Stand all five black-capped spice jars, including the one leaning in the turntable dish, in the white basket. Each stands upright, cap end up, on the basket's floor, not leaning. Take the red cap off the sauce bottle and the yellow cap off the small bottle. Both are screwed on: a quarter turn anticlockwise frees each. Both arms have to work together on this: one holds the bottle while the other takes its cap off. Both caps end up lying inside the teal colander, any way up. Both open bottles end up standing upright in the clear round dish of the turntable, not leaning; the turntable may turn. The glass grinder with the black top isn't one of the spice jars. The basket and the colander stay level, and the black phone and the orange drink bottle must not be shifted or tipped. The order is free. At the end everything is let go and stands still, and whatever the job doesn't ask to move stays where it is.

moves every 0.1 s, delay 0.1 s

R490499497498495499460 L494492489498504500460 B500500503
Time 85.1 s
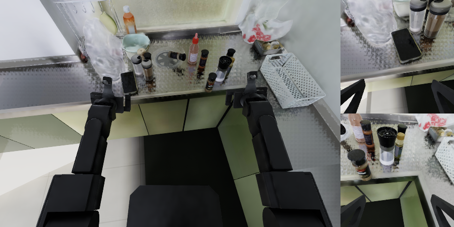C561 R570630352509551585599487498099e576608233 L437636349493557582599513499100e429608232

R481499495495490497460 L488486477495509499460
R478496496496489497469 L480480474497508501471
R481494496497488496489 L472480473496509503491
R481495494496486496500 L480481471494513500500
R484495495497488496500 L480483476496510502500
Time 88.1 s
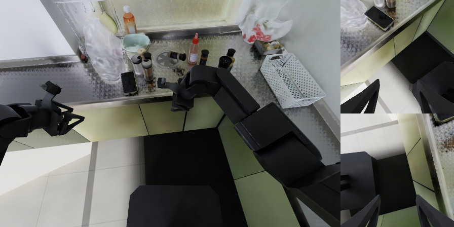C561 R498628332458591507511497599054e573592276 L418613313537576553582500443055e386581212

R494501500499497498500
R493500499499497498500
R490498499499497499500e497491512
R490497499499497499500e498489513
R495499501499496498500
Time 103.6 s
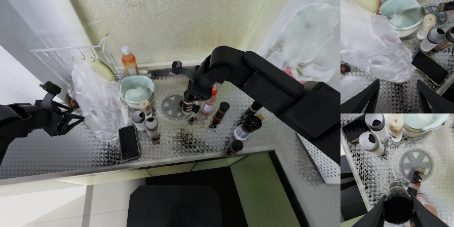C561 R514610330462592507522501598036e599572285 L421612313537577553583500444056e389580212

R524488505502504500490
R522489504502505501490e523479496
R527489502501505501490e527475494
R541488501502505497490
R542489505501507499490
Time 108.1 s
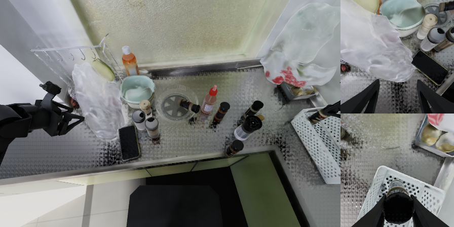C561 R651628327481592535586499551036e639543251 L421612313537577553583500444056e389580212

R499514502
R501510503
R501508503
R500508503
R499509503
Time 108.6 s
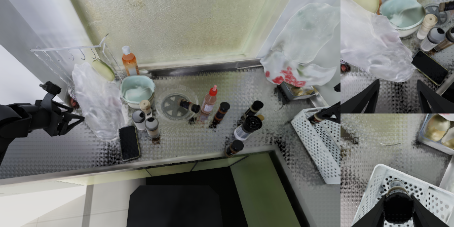C561 R651634326481592534586499551036e637547254 L421612313537577553583500444056e389580212

R499508504
R499505504
R499502504
R499500504
R499500504
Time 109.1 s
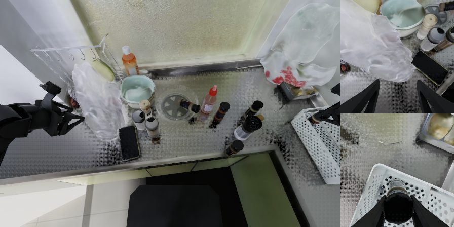C561 R651637326481592534586500550036e636548256 L421612313537577553583500444056e389580212

R499500504
R499500504
R499501502
hold
hold
hold
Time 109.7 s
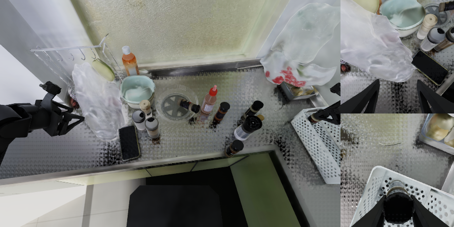C561 R651637327481592534587500550036e636548256 L421612313537577553583500444056e389580212

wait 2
R500499501500500500523
R500499501500500500523
R499500500500500500521
R500501499
R499501499
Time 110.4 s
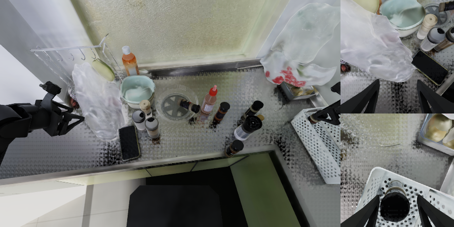C561 R651636327481592535587499550057e636548256 L421612313537577553583500444056e389580212

hold
R500501498
R497479499
R494456501
R476447505504498500514
R467451506505500499514
R451470502503497501508
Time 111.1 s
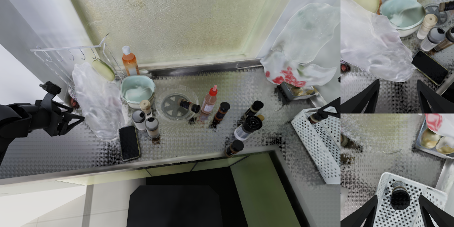C561 R647624328483592535589500545066e640543249 L421612313537577553583500443056e389580212

R448478506503496502500
R454481504502497501500
R458481504502499501500
R461481502503499501500
R463483502503499501500
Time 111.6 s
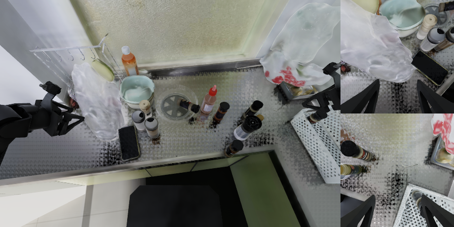C561 R626617331482591537589500545070e642541243 L421612313537577553583500444056e389580212

R462486501502499501500e499506495
R461487503502500501500e498511498
R460490504502500502500
R453494504502498503500
R454495504503499502500
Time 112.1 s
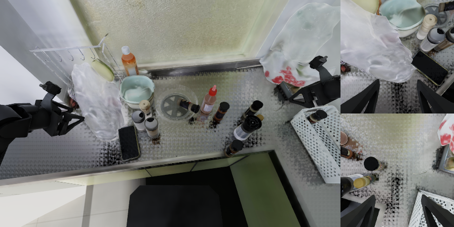C561 R611612332483590539591499541070e641544242 L421612313537577553583500444056e389580212

R458495503502499502500
R456497502502498502500
R457498503502499501500
R457498502502499502500
R456499502502499502500
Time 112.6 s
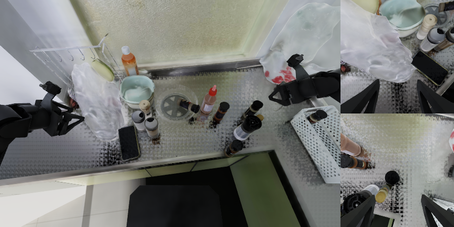C561 R594613334484589542592499539070e637552246 L421612313537577553583500444056e389580212

R457499504
R458498504502499502500
R457500504503499503500
R459501503502500502500e481526511
R460502503e480525512
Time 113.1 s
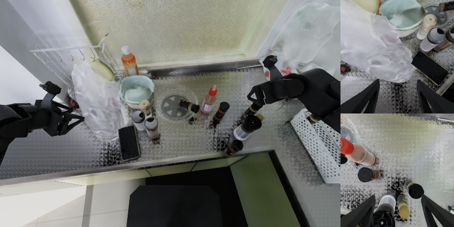C561 R578614336484588544593499537070e631562252 L421612313537577553583500444056e389580212

R458503503502500503500
R465505503
R466505502502499502500
R475501502
R486506501
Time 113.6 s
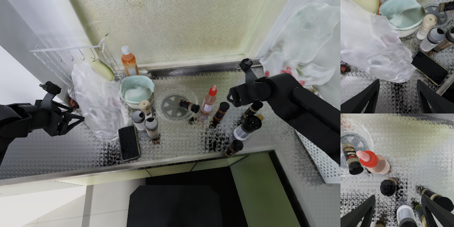C561 R560619337483587546594500535070e621574257 L421612313537577553583500444056e389580212

R493509502
R493512501
R495512499
R497510499
R498509500
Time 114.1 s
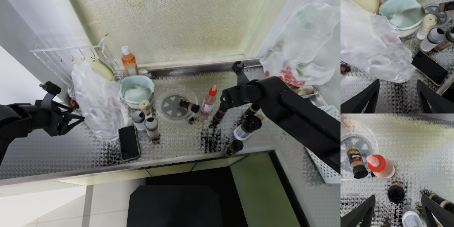C561 R556622338482586548593500536070e617576259 L421612313537577553583500444056e389580212

R497510499
R497510498
R497510498
R498508497
R500505497
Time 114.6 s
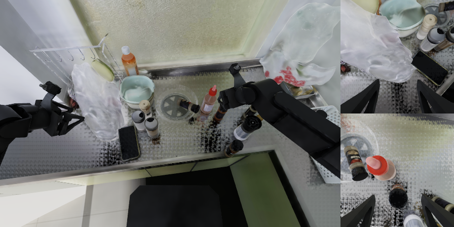C561 R554625339482586548593500536070e616578259 L421612313537577553583500444056e389580212

R500503497
R500503498
R500503498
R500503498
hold
hold
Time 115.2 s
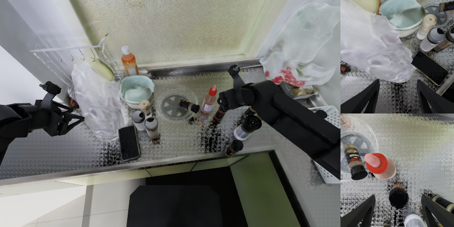C561 R554626338482586547593500536070e616578259 L421612313537577553583500444056e389580212

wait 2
R501511500
R501523499500501500500
R502534497
R501535497
R503525499
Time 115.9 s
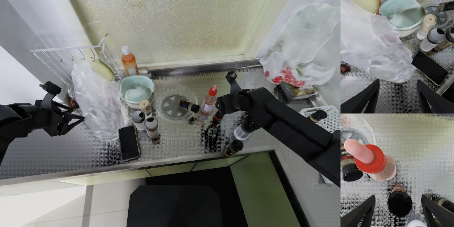C561 R554633338482586548594500535070e614580258 L421612313537577553583500444056e389580212

R504516499
R503506500499500499460
R501501500500500499460
R499498501501500500460
R498498501500500501464
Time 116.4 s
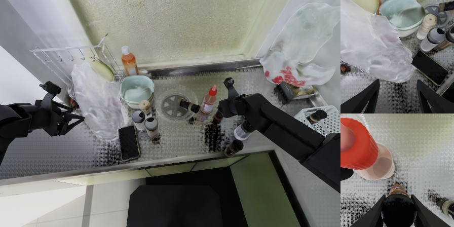C561 R555640338483586547594499535038e612582258 L421612313537577553583500444056e389580212

R499498500500500501464
R499498501500500500464
R499474501
R498449501
R497454504503498502490
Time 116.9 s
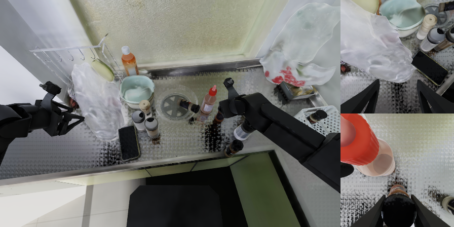C561 R555640336485588544594499534038e612582258 L421612313537577553583500444056e389580212

R502468511506499502490
R508488507503501500490e503498498
R508495503
R507494504
R506496502
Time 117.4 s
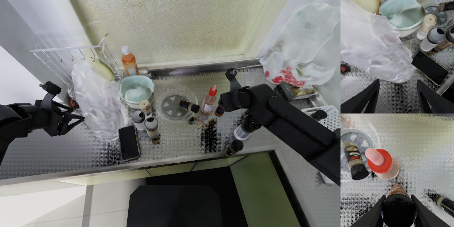C561 R553629337482587546594501535038e614580259 L421612313537577553583500444056e389580212

R504497502
R504497502
R504498501
R503498501
R502498500
hold
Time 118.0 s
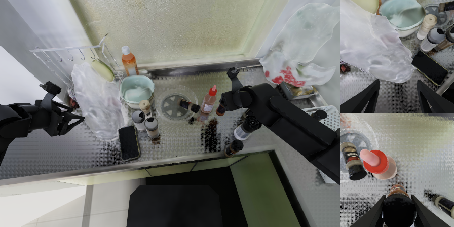C561 R554628338482587547594500535038e615579258 L421612313537577553583500444056e389580212

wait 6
R514481499500502500490
R529463498500503500490
R544454498502504500490
R548458497502504499490
R541468495501504500490
